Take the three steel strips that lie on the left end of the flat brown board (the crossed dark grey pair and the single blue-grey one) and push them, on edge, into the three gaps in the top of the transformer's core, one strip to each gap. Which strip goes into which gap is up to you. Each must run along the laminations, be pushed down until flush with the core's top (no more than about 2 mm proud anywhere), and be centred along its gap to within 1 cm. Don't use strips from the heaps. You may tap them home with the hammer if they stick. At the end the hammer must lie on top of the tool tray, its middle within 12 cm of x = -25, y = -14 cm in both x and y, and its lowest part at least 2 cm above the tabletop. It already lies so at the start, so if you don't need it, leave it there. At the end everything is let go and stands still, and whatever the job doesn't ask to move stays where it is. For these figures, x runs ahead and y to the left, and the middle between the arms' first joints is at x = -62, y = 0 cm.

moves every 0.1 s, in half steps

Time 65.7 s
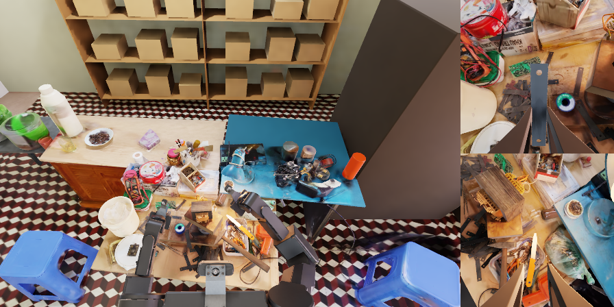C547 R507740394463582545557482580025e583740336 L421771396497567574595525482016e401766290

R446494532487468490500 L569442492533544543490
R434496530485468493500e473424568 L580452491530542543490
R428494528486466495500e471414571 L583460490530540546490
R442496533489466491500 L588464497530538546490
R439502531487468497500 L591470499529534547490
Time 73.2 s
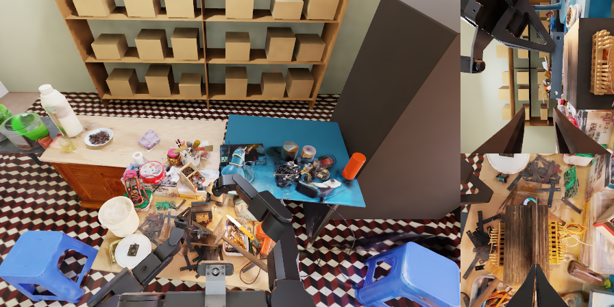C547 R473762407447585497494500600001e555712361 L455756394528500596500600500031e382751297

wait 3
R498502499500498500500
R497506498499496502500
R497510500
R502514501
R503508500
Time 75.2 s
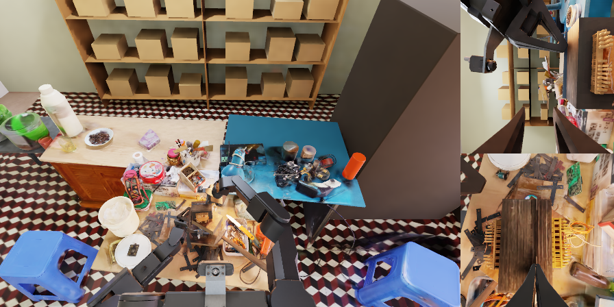C547 R473767407448585495492501600001e553713361 L454756394528500596500600500031e382751297

R500500500501500498514 L481502495490498490507
R498500499501500498509 L463502492479498481507
R498498499502500501506 L439504488471494478500
L426504491466490472500
R501490498 L420514496463486466500
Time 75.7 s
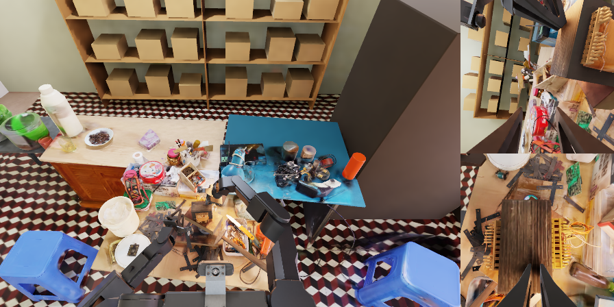C547 R473767407448585496493500600009e553713361 L444760392527517595521595477037e376747292

R503480500 L416524504460482467500
R498466499500498500517 L416538514460478467500
R502456504502500501517 L416550521459474468500
R505434506504502501510 L418570528456470469500
R511414506 L424572533457468470500
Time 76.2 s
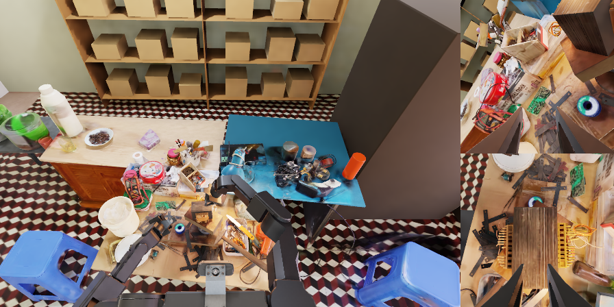C547 R473761405450586494492503600025e554712362 L424773394520550584560562449037e373744289

R513404503507500500500 L437576540457462470500
R512406497 L454574548460460470500
R511424496506498502500 L476584547461460468500
R508442499 L478590546460456470500
R508462503 L484590543462452471500
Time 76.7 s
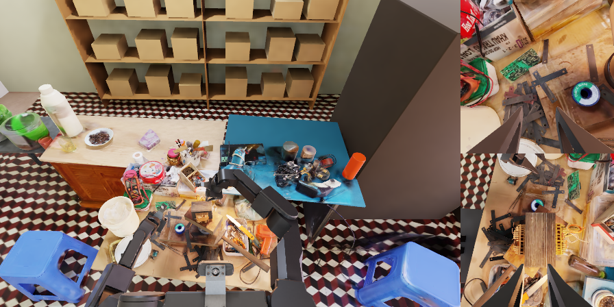C547 R475748403451587494492502600025e559706362 L412791401509573568586529458037e380749296

R505474506 L492592544464452475500
R507478510 L506596538464452475500
R507480510 L513598535463448476500
R507480510 L523588530469454481500
R507480510e510474503 L529576525474462485500
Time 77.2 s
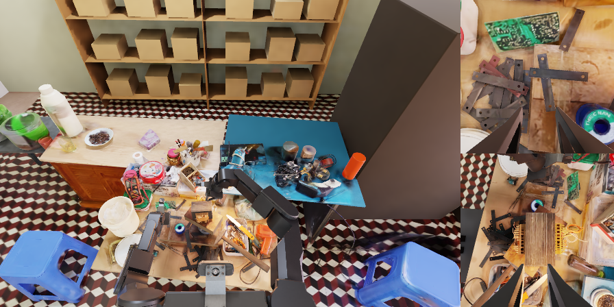C547 R475746403450587495492501600025e560705362 L409813409497590543600503500037e398757312

R504482508e508474503 L526558515477472490500
R508494503 L524542511485480493500
R498506496 L521522509492492497500
R498506496 L522510504
R500506497 L520502507
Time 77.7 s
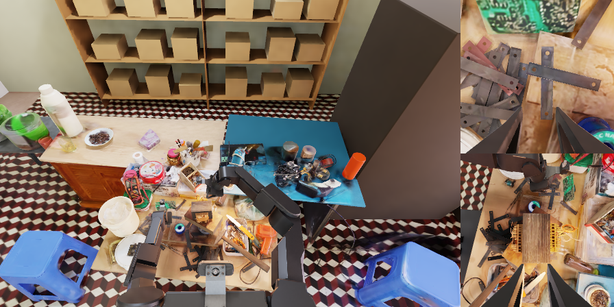C547 R476743404450587497492499600025e561702363 L410820410495594534599501513037e404757318

R501506498 L521498509
L521498509
L521498509
L520500507
L510500503
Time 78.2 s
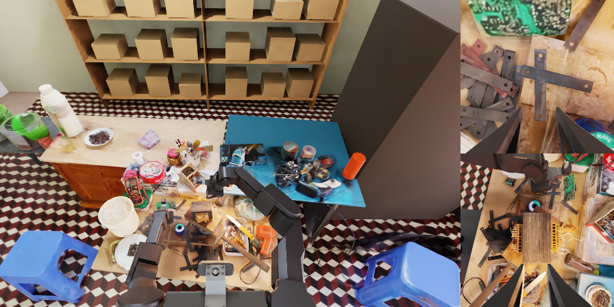C547 R476744404451587496492500600025e561702363 L412820411496594534599500512037e405757319

hold
hold
hold
L503508500
L504514498
L506528495
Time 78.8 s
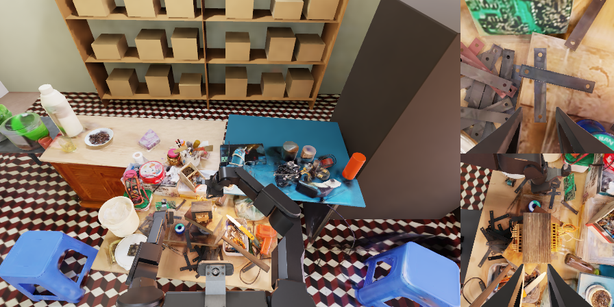C547 R476744404450587496492500600025e561702362 L412821411496594534599500512037e406757319

L508536496498498499500
L505534494
L504524498
L500510500
hold
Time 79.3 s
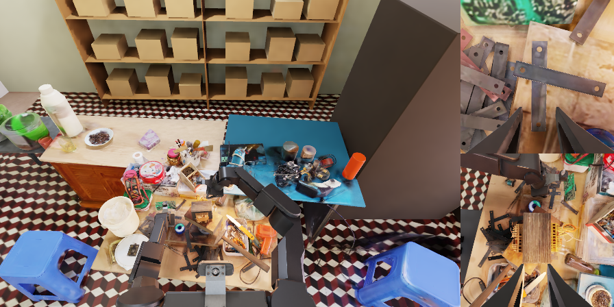C547 R476744404450587496492500600025e561702362 L413827410496594533599500513037e408757321

hold
hold
L503504500
L503506500
L504508498
L501508498
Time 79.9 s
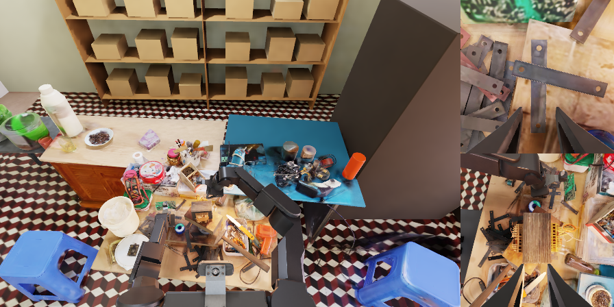C547 R476744404450587496492500600025e561702362 L413828410496594534599500513037e408757321

L501506498
L501508498
L501510498
L500500500
L500500500500500500500
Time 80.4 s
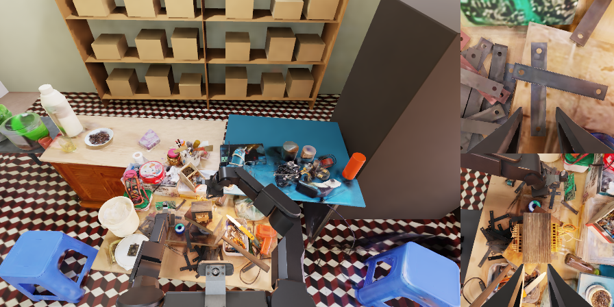C547 R476744404450587496492500600025e561702362 L413828411496594534599499513037e408757322

hold
hold
L500500500500500500463
L500500500500500500463
L500500500500500500478
L500500500500500500485
